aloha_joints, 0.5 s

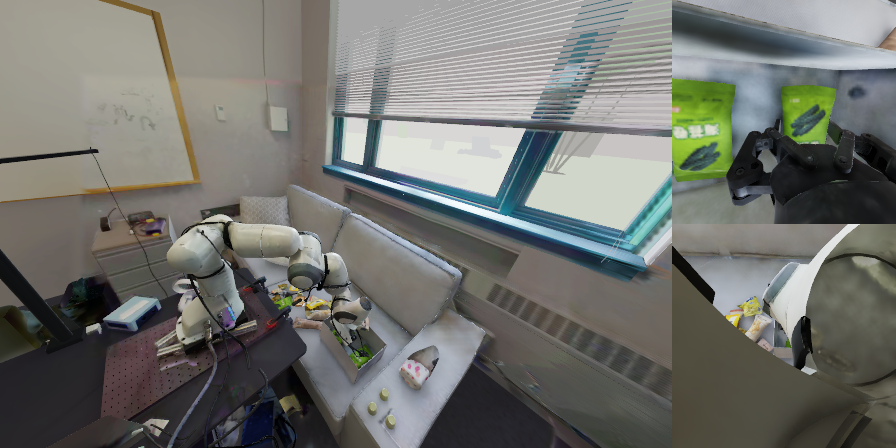R joints -41 87 13 -80 -3 152 -34, 474 -213 22, -9 31 -95, 7 95 31, 77. Camera -73 -677 1075, 62 64 -45, 74 -67 6
[-0.723, 1.511, 0.219, -1.395, -0.060, 2.653, -0.588, 0.94]

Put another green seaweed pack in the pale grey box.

[-0.726, 1.477, 0.219, -1.436, -0.056, 2.657, -0.586, 1.00]
